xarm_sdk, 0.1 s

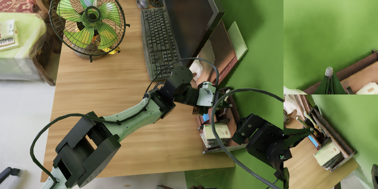R 159 -349 296, 56 -29 -78, -57 -82 -10, 98. L 275 -352 185, -30 -95 -5, -91 30 -28, 4. Camera 95 -61 675, 43 -6 -90, -7 -100 3
right.set_servo_cartesian([159.4, -349.5, 296.1, -172.5, -38.1, -39.6])
right.set_gripper_position(849)
left.set_servo_cartesian([275.0, -352.2, 184.7, -99.9, -73.5, 172.2])
left.set_gripper_position(36)

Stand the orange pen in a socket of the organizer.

right.set_servo_cartesian([159.1, -349.5, 296.2, -172.6, -38.3, -39.5])
right.set_gripper_position(850)
left.set_servo_cartesian([274.2, -351.9, 173.8, -100.2, -73.6, 172.9])
left.set_gripper_position(0)
